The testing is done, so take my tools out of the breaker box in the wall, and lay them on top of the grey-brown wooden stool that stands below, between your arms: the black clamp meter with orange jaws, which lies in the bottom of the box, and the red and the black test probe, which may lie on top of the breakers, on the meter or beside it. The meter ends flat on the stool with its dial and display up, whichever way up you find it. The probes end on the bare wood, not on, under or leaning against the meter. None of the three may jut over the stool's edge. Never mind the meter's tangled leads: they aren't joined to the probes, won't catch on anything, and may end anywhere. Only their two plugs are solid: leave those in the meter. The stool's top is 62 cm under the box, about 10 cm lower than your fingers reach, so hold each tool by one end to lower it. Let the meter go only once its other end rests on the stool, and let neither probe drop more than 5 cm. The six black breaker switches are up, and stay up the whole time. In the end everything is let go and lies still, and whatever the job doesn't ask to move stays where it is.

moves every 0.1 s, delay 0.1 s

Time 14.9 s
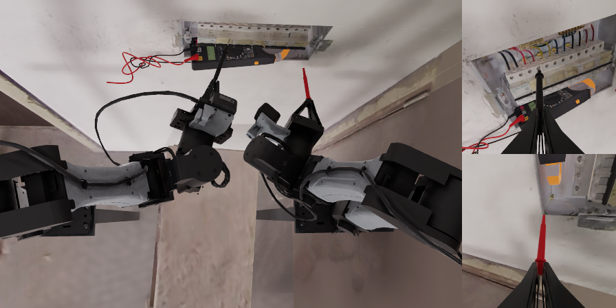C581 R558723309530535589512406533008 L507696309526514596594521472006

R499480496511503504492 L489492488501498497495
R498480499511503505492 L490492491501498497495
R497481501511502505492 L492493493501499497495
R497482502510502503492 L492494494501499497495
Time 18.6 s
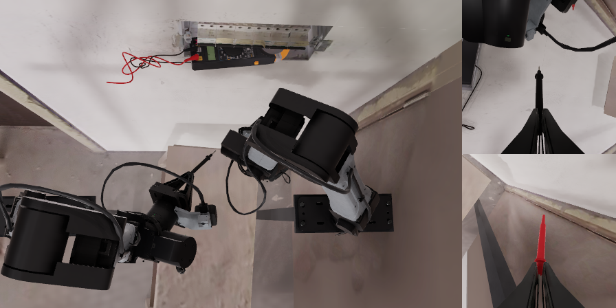C581 R554769286543587523567452557008 L495743268548549572506580441006

R487533465489513506493 L506538472502518523495
R489532464490512505493 L505539472502518523495
R490531464491512504493 L505539472502519522495
R492529466492511504493 L504539473501518521495
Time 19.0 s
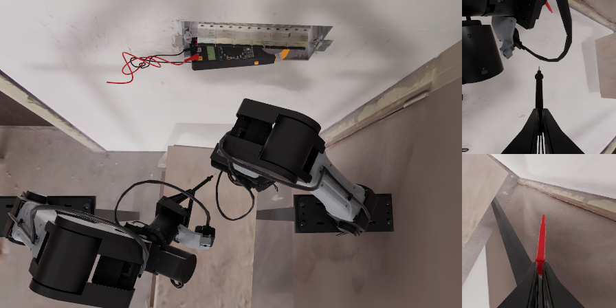C581 R549777279541590516572458554008 L496752260550557566482581444006

R494526469493511503493 L503536476501516520495
R497522472493509502493 L503531479501514517495
R501515479494507501493 L501522486501510512495
R502513482495506501493 L500520489501508511495
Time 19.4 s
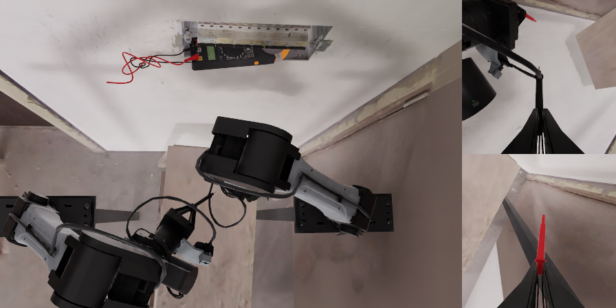C581 R546783272539591511577461551008 L497760253550563559463577448006

R503513483495505501493 L499520490501507510495
R503513483495505500493 L500521490501507510495
R504511484495504500493 L499519491501507509495
R504510485495504500493 L499518493501506508495
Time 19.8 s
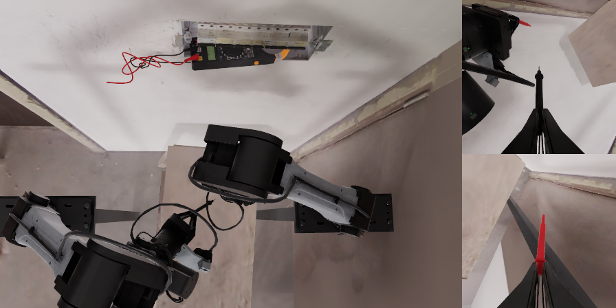C581 R544786270538592509579463549008 L497764250550566556455575452006

R505510486495503500493 L498517493501506508495
R505510486495503499493 L499517493501506508495
R505510486496503499493 L500516493501505507495
R505508488496503499493 L499515495501504507495
